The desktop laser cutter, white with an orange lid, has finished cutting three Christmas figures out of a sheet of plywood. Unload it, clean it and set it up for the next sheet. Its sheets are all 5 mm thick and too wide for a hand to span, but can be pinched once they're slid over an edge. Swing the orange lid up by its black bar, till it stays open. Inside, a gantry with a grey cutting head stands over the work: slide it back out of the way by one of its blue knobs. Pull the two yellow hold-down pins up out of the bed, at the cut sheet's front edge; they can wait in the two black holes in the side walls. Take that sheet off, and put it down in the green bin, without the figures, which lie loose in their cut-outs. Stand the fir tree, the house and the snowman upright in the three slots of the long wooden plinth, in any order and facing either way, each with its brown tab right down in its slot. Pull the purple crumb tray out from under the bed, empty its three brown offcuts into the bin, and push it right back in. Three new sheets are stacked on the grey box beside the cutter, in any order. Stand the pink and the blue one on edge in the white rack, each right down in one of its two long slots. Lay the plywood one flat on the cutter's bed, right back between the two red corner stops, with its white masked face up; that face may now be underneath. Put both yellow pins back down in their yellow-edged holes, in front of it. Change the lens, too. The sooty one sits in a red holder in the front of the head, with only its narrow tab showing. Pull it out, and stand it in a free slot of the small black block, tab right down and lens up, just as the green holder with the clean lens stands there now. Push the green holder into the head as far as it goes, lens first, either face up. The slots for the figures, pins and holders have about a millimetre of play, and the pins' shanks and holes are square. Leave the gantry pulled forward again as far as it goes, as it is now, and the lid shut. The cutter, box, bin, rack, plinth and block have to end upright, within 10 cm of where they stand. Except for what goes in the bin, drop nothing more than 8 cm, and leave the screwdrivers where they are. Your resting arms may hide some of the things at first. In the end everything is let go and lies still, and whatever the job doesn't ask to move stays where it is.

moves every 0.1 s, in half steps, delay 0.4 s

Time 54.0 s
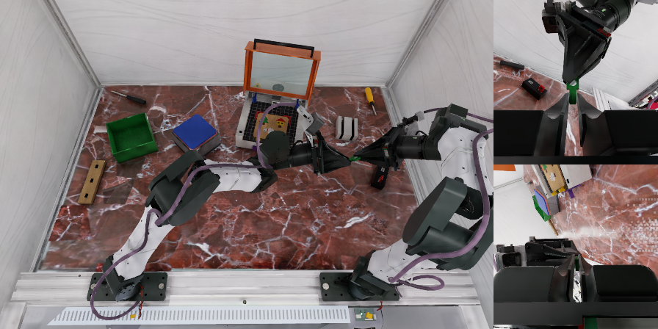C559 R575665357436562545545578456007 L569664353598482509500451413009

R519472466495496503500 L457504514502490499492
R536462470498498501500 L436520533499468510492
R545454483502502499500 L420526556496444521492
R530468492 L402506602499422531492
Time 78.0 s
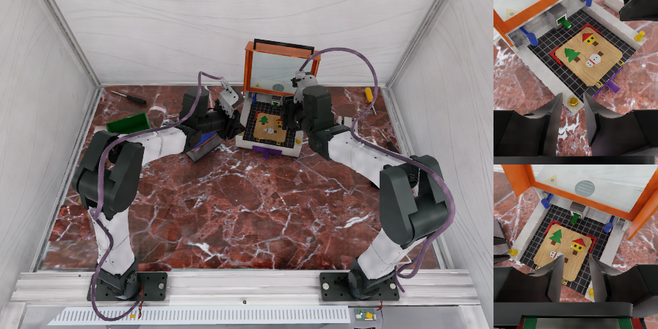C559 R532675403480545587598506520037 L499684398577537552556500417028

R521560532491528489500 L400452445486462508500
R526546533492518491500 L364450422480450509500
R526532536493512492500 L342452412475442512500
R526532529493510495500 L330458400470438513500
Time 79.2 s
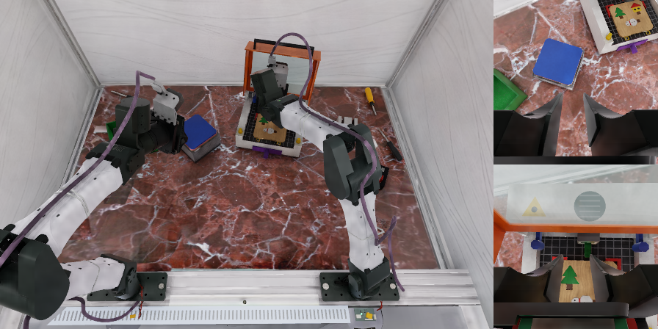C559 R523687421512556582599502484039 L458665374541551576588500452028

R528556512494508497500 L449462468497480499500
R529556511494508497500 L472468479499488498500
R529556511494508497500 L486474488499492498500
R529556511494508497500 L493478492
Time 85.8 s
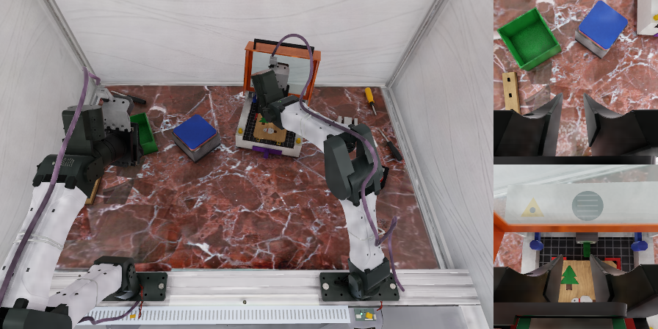C559 R524688420514556582598502482041 L431659357513562577599500483028

R485468479
R485468479
R489470481
R489480485
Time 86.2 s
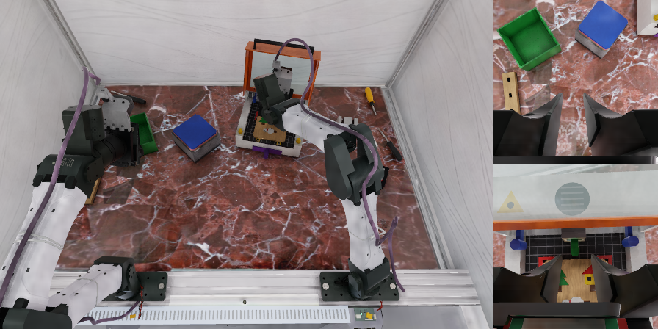C559 R527690419518557580598500479043 L431659357513562577599500483028

R488496488
R492512491
R497516495
R500514500
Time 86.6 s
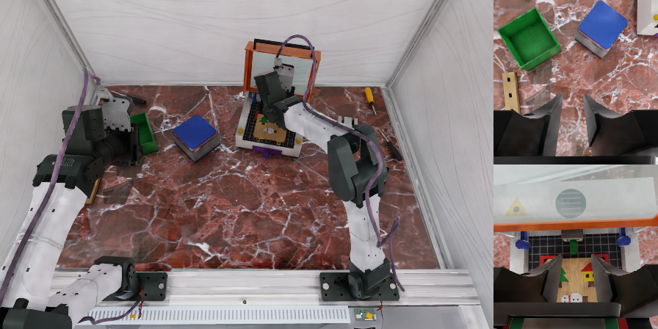C559 R527686418518556581598501478043 L431659357513562577599500483028

R501510502
R500508504
R499508503
R499508503
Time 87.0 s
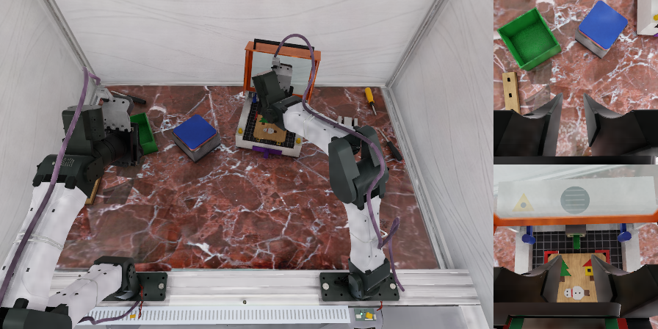C559 R526685417517556581598500479043 L431659357513562577599500483028

R499508503
R499506503
R499506503
R499506503
R499506503
R499506503
R499506503
R499502503
hold
R499494503
R499494503
R501500513
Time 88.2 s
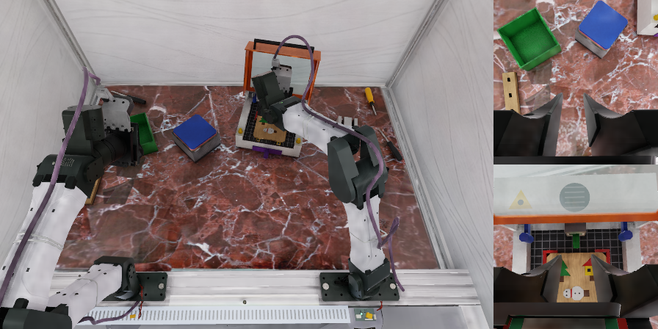C559 R526687417517557580598499479043 L431659357513562577599500483028

R504508526
R503516533
R504518539
R505516532502498503500
R499512526501496506500
R495510519500496504500
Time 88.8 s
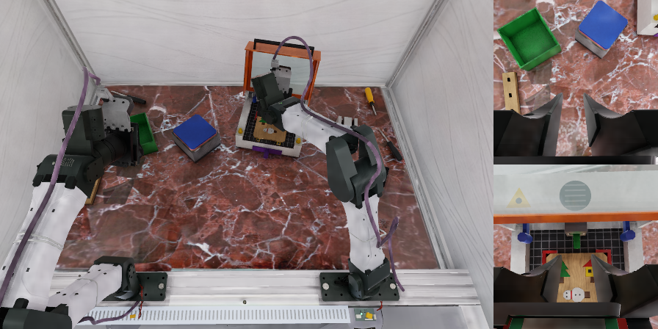C559 R526688417518557580598499479043 L431659357513562577599500483028

R493508516500496504500
R493504511
R493502509
R494500506
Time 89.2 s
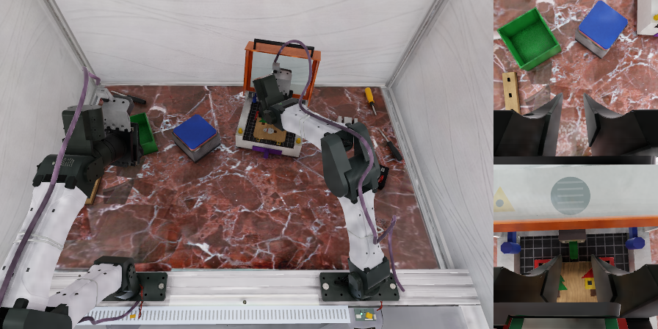C559 R528694420519559579598498478043 L431659357513562577599500483028

R494500506
R496500505
R496500505
R496500505
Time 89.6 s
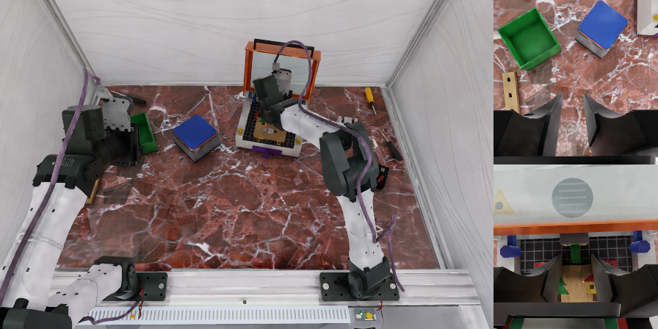C559 R527695422518558579598499478043 L431659357513562577599500483028

R498500504
hold
hold
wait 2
R496500486
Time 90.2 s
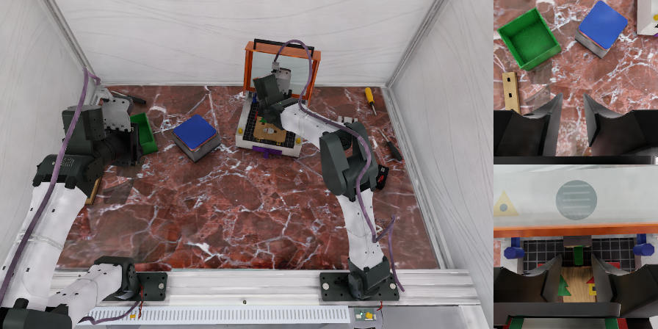C559 R526695422517559579598501479043 L431659357513562577599500483028

R489500474
R488500460
R491502449
R490504439
R488504433495498499500
R490506443495500499500
R495504456
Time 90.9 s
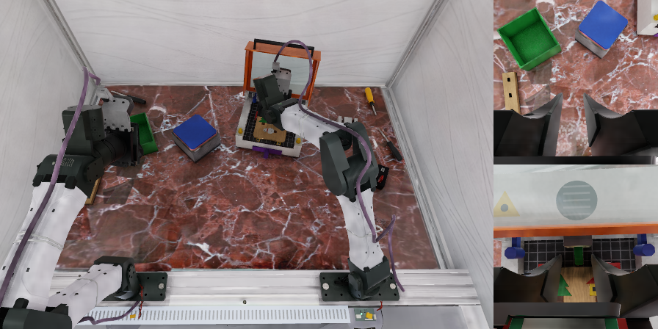C559 R526695422516558580598501479043 L431659357513562577599500483028

R497504467
R498506469
R498504469
R498504469
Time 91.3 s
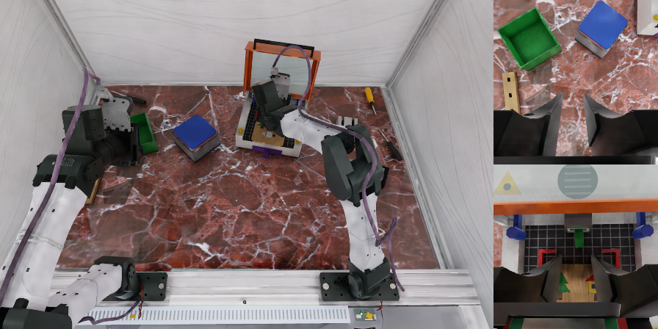C559 R525694417515557580598501481043 L431659357513562577599500483028

R499506470495500499500
R500506479
R505506488
R504506495
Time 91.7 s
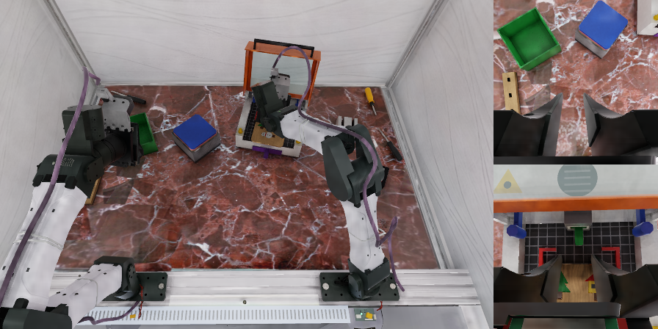C559 R525694416515557580598501480043 L431659357513562577599500483028

R505504497
R505504497
R505504497
R503504498
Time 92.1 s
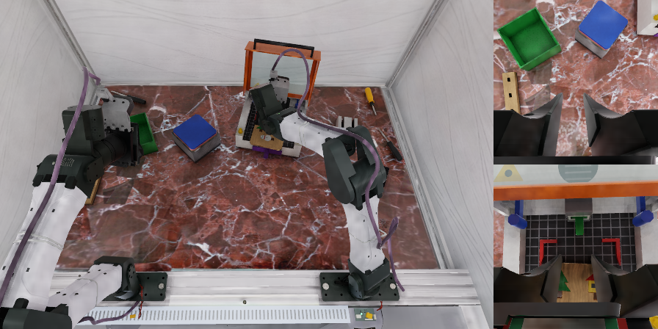C559 R524694413515558580598501480043 L431659357513562577599500483028

R503504498
R503504498
R503504498
R502504499
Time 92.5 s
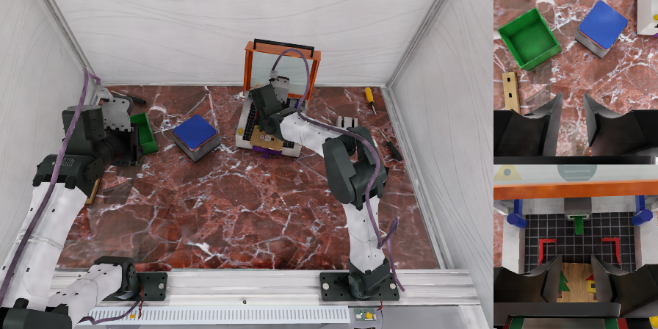C559 R524694413515558580598501480043 L431659357513562577599500483028

R502504499
R502504499
R502504499
hold
R502504499
R502504499
R503488501502500499500 L509496511508504509500
R503472501505500501500 L519494521517508518500
R501450502509500504500 L550498533531520533505
R500428504513500506500 L578500542542530545505
R497418511517500509500 L609498547556540555509
R492408518523500512500 L624492553566544561506
R487412526524500514500 L637490556573546561511
R484422528524500514500 L647490557578546561507
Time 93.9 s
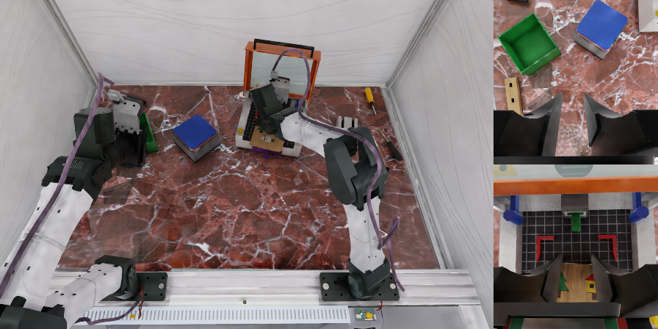C559 R525694412516560578598500480044 L436662359514560579597509476030

R496430516520496511500 L651490555581544559511
R506430506518492510500 L658482551583544555507
R526420478514486508500 L660480548586542552510
R540404458512480509500 L661480542588542548505
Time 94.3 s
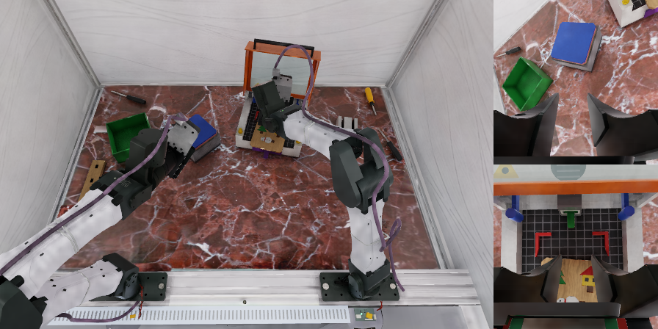C559 R526691410517561578598499480044 L455668362522550584581539456039

R564392435511476507500 L663486537589540545508
R576388423509472507500 L664492531585540543505
R580392411509468507500 L662484530580536534505
R577402406507464505500 L661466533577534524500
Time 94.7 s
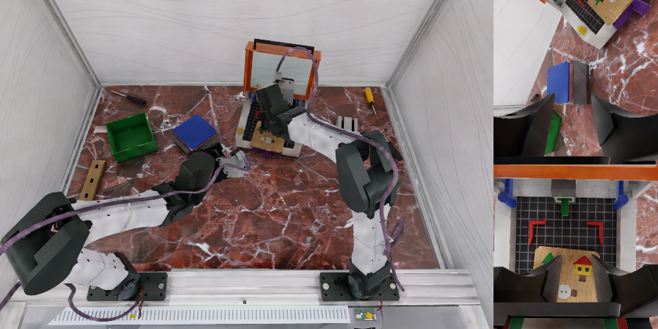C559 R529690403514564576599497484044 L482681368535534587542578453052

R577412402507462505500 L640462529565528513500
R576416400507462505500 L620474522553524508500
R570420410510464506500 L583486519535516500500
R565424418512464505500 L558496519520510495500
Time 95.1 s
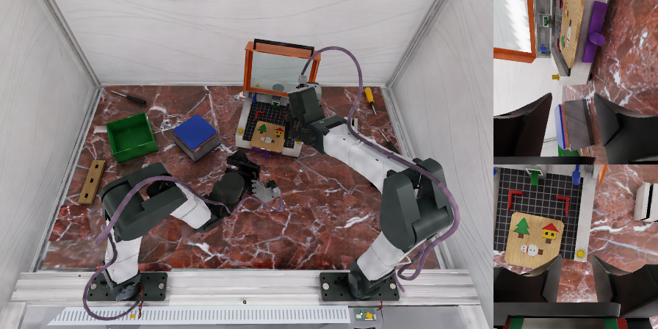C559 R544679386505567574600498495044 L504695372547522586505596472059

R551432437514470504500 L537484511514508492500
R541440451515472503500 L529472506510506489500
R530448476517480502500 L524466502509506488500
R524452493520486502500 L525464499507506489500
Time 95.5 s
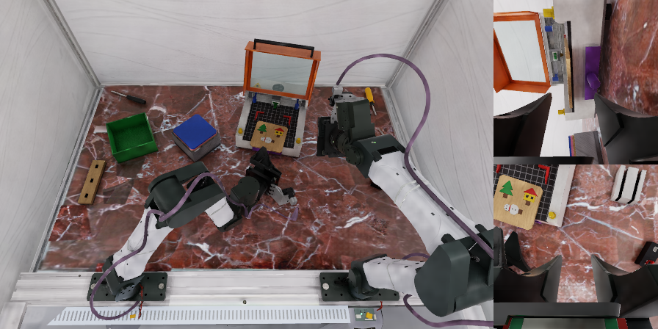C559 R560669367495569573600500507044 L518700377553510584494599492059

R510458513519490501500 L523466500507506489500
R500464523519492501500 L523468500507506489500
R494466529519492501500 L520470502506504490500
R494464534520494502500 L514480501505504493500
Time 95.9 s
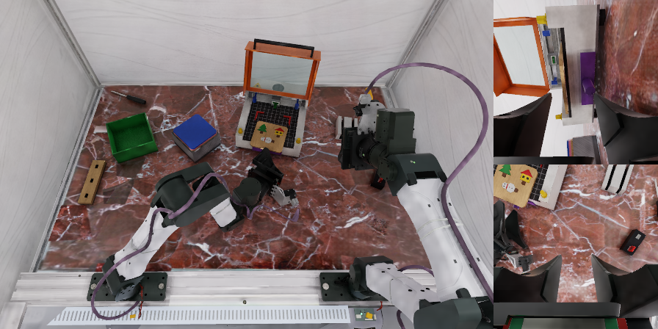C559 R569663356489568573599501514044 L519701378554509584493600494059

R494464534522494501500 L506492499
R495462535522496501500 L502500496
R498464536522496501500
R499464533521498500500 L501504497
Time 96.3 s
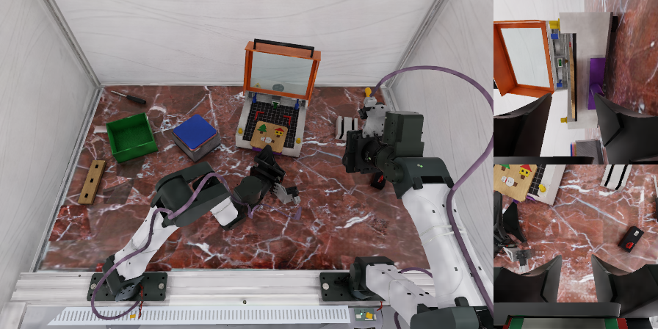C559 R571663353488569572599501515044 L521698379555505583497600496059

R499468531519498501500 L499506498
R498472524514500501500 L499506498
R499478519512500500500 L499506498
R500484512507500500500 L499506498
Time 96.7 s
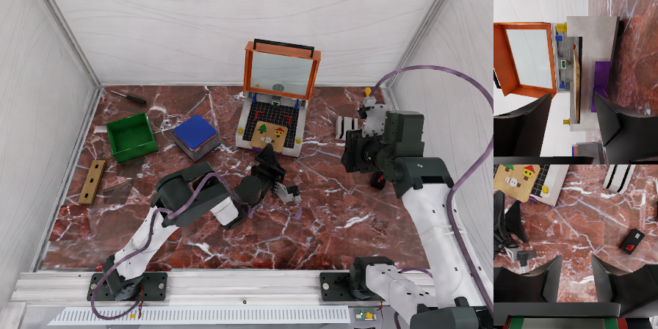C559 R570662354486567573598501517044 L522696379556503583499600498059

R501490506 L499506498
R501494502 L499504498
R500496500 L499506498
L499506498
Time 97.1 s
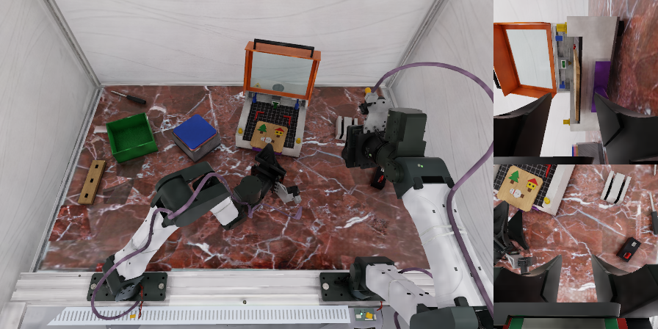C559 R570659357486563577598500518044 L522696379556503583499600498059

L499504498
L499504498
hold
hold
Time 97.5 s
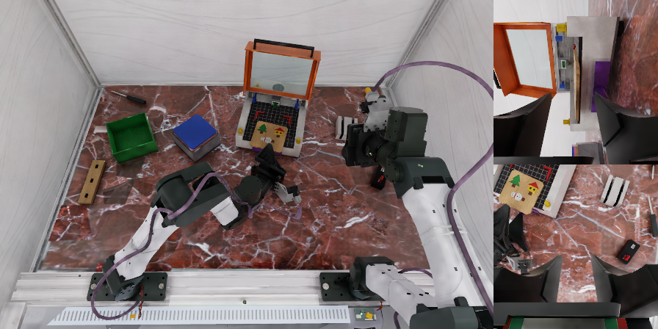C559 R570659358485561578598500518044 L522696378556503583498600498059

hold
L504506507498500504500
L510510513
L516512519498504504500
L523510524
L524504525498504501495
L524498525500504500495
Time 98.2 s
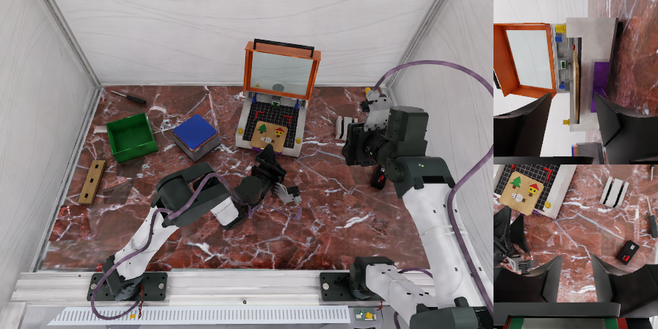C559 R570658358485561578598500518044 L522697378557503582498600497059

L517496520500502500495
L508498518
L502500515
L500498516
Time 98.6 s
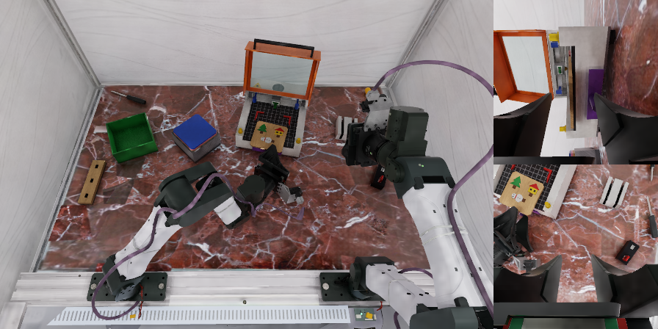C559 R570658358485561578598500518044 L525699379558504581497600497057

L500498516
L500496516
L499496514
L497498511
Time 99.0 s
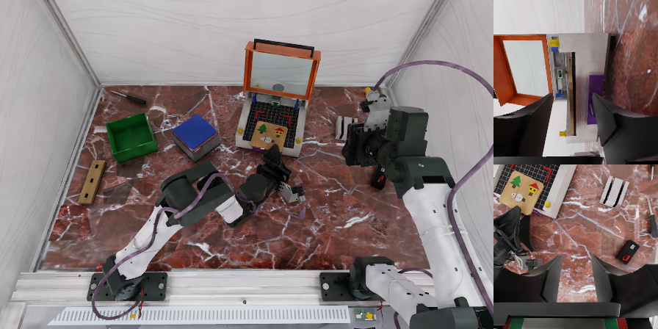C559 R570658358485561578598500518044 L527699380559505580497600497054

L497500506
hold
hold
hold
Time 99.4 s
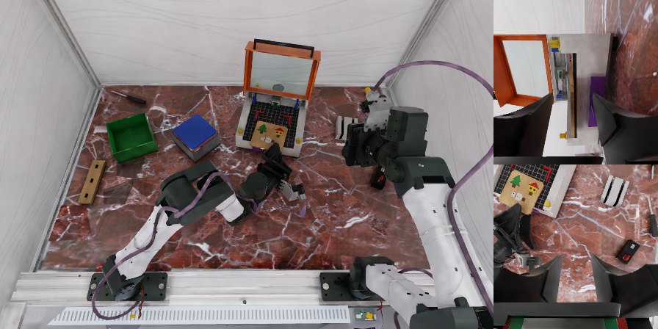C559 R570658358485562577598500518044 L527698381559504581497600497054

hold
L502498499500500500460
L502498499500500500460
L502498499500500500460
L500498500500500500484
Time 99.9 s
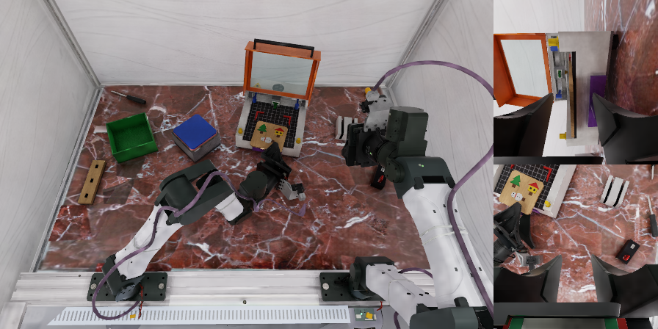C559 R570658358485562577598500518044 L527699382559505581497600496054

L500498500500500500491
L499506498
L498508497
L498510497
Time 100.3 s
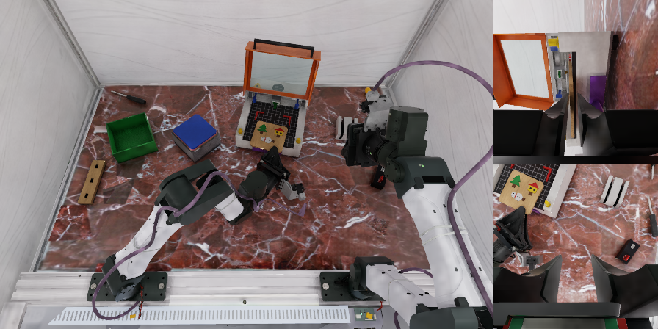C559 R570658358485562577598500518044 L527699382559505581497600496009

L498498497498500504496
L498484497496500505496
L498468497
L498452497
L497438495498500501496
L495426496501500495496
L494436494503500494496
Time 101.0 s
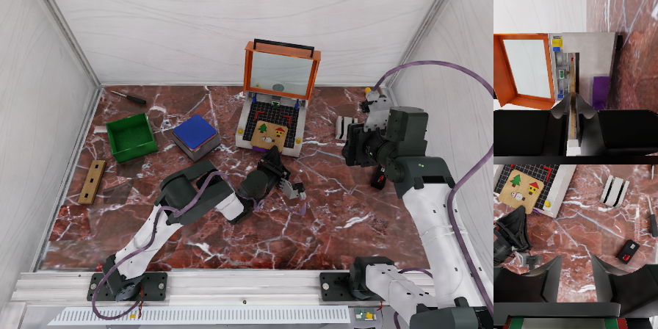C559 R570658358485562577598500518044 L527697382559504581497600497005

L494452494503500494496
L494470494503500494496
L494476494
L494474494503500494496
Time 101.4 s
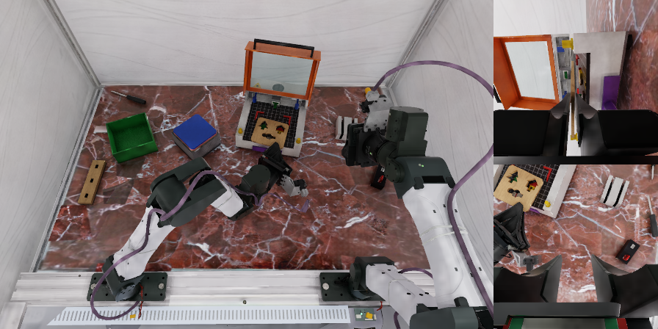C559 R570658358485562577598500518044 L528692383559508581494600495005

L495472496503500494496
L498470497505500493496
L501474497503500494496
L502486499
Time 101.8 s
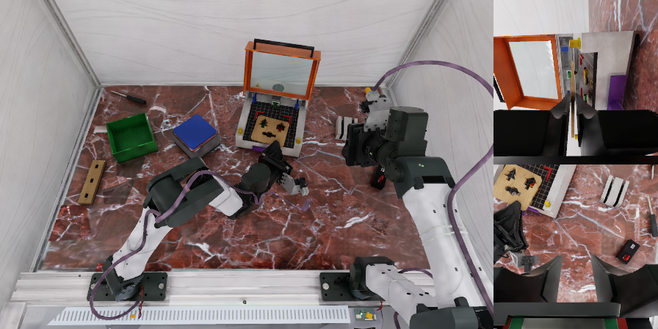C559 R570658358486562577598500518044 L527691382559508581494600495005

L500496500
hold
hold
L488498500495494503496
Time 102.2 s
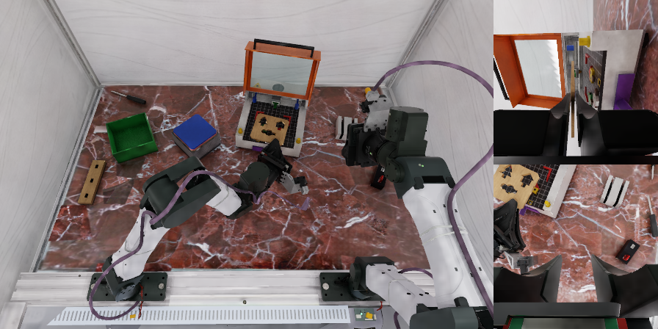C559 R570658358486562577598500518044 L527688382559506581495600496005

L476494502488488507496
L447472505480482509496
L422452509477474511496
L380450512471470510496
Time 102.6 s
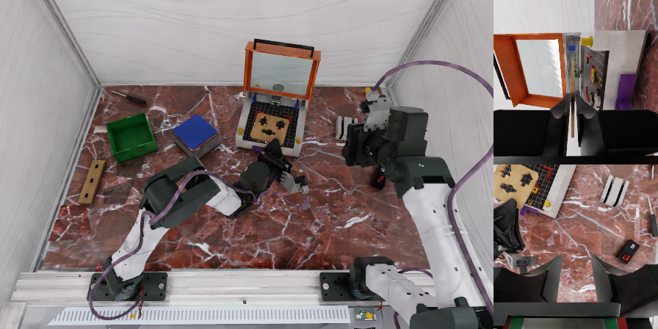C559 R570658358486562577598500518044 L527687382559506581496600496005

L347462520469466511496
L320496525466466513496
L314520523464470514496
L317540517462474515496
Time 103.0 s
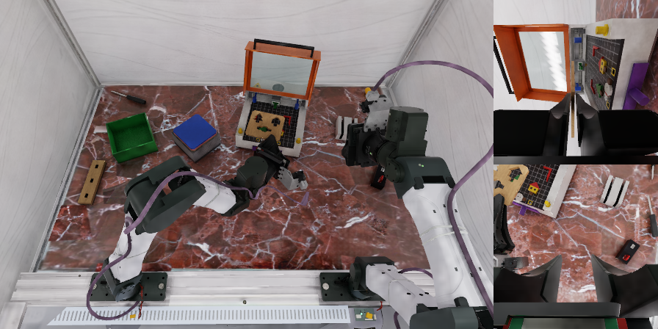C559 R570658358486562577598500518044 L523681381556510582496600491005

L323546514463478512496
L330548511464482510496
L334550509463484508496
L336552508463486508496
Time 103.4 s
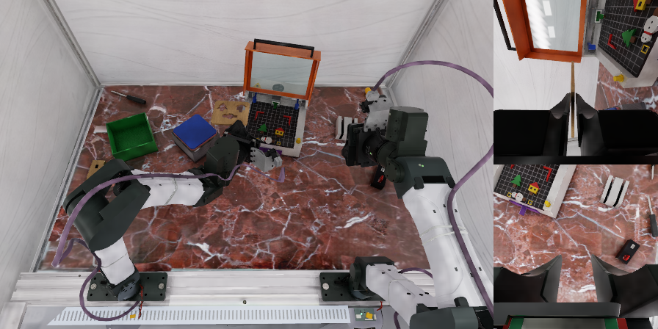C559 R570658358486562577598500518044 L495668385541517590500598481005

L337554507462486506496
L339558506463484503496
L341562505462484502496
L356568503462482499496
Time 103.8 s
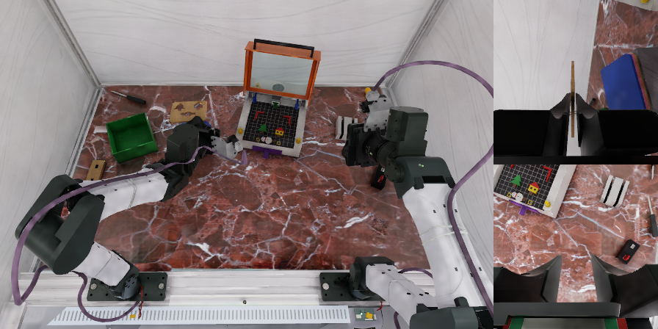C559 R570658358486562577598500518044 L465668388527527592504596471005

L369568505464480498496
L406570506469482495496
L433572512473480493496
L463570512475486494496
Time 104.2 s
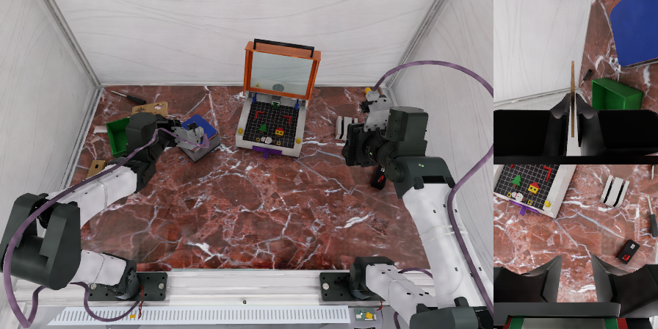C559 R570658358486562577598500518044 L437670391514537592510592462005

L477564511477490493496
L484542509484492496496
L487524510489494497496
L492518510490496499496
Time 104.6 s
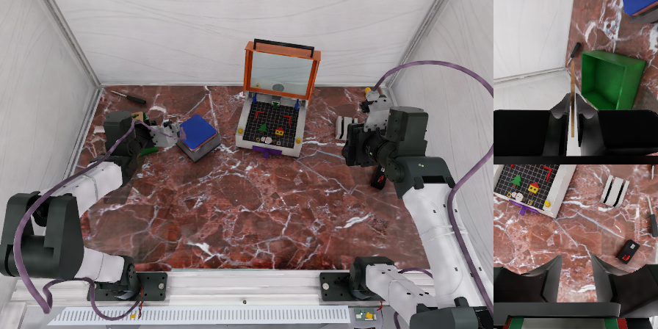C559 R570658358486562577598500518044 L420678391504547588518587454005

L493516509491498501496
L493516509491498501496
L493516509491498501496
L492516507491498501496
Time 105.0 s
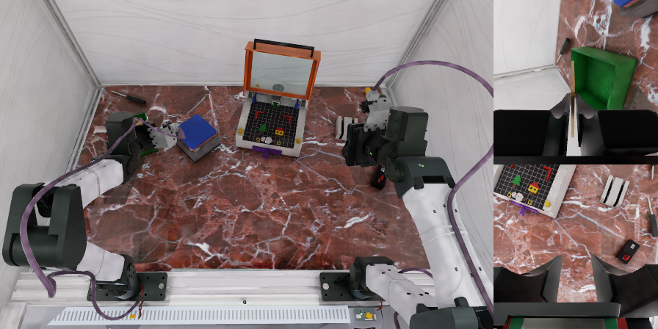C559 R570658358486562577598500518044 L419682391503551586521584450005

L494512501493498500496
L496508498
L499504498
hold
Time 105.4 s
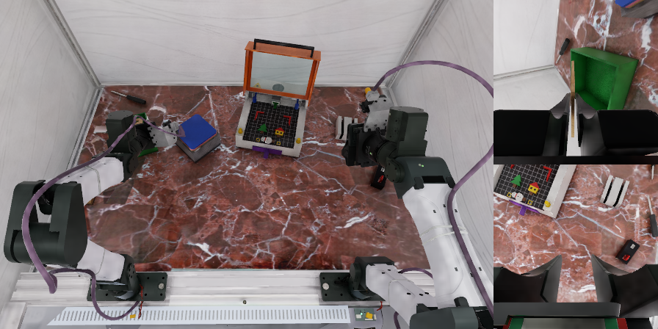C559 R570658358486562577598500518044 L419683392502552586521583449005

hold
hold
hold
R484502512502490499500 L500508512507500500496
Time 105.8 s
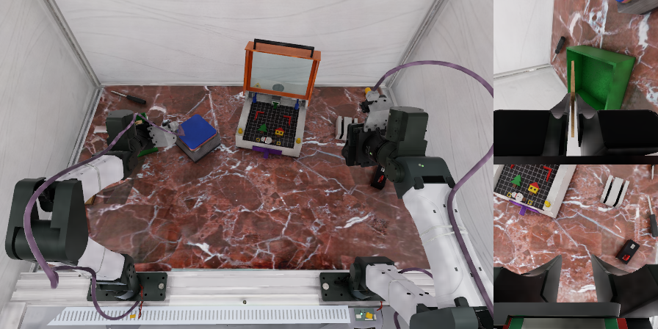C559 R570658358486562577598500518044 L418685392502554584522582447005

R468504524506478499500 L497518523513500502496
R438514545508458498500 L496534528513500502496
R409520563512440497500 L495546526510500501496
R379536578513422499494 L492548521507502500496
R359546587516410500494 L491548519
R349550591518402503493 L490544515503502501496
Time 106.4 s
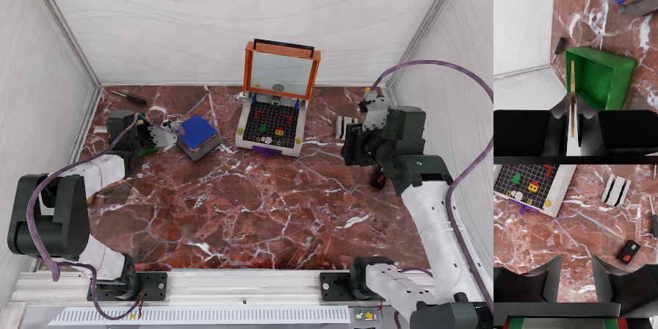C559 R569660359484562576598500521044 L418687394502554584522582447005

R344544594523400507500 L494542513501504502496
R351536590526404513495 L501524509
R358532581525410515500 L504506507505506501496
R377526567524424516500 L506498503504506502496
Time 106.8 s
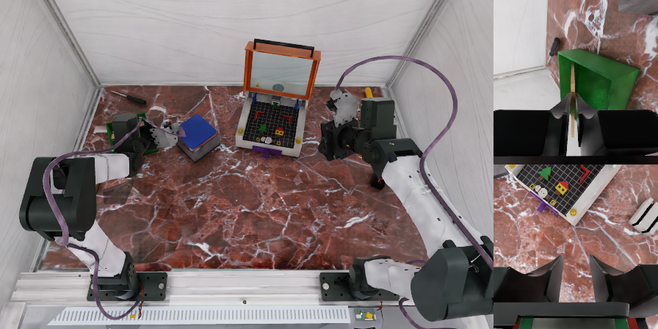C559 R556668368465564568589500546038 L416694398500553585523582448005

R393522558521434516500 L507498500504506502496
R423524538517452513500 L507498500504506502496
R444530523514466512500 L507498500504506502496
R466538501508478509500 L505498501504506502496
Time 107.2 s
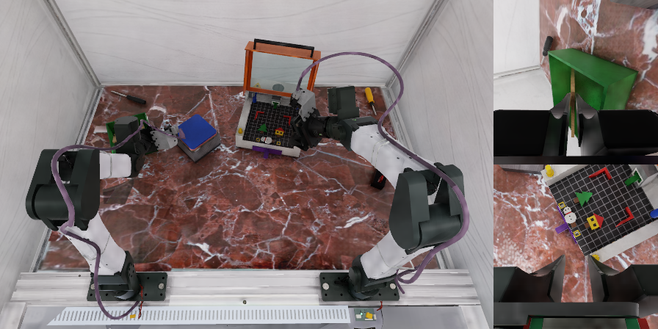C559 R534681384436561546559500581033 L414699399500554584523582448005

R476540491502486508500 L504502500
R481530483501488506500 L502504496
R484524477499488505500 L500508493
R484518477496488505500 L500508493
